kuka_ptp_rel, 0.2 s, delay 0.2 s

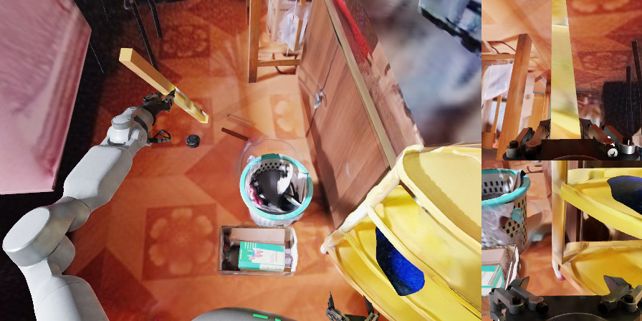R joints -111 75 29 124 10 -16 1, 307 -210 242, 82 13 -56, 15 -99 -1, 97. L joints 6 -36 31 -55 100 -6 1, 794 496 416, 94 -1 -35, -4 99 -12, 33. Camera 108 66 1246, 49 12 -86, 24 -97 0

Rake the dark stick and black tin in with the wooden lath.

L: PTP_REL {A1 -2.25, A2 -0.27, A3 1.52, A4 0.39, A5 2.76, A6 -2.92, A7 -0.38}
L: GRIP(0.0)
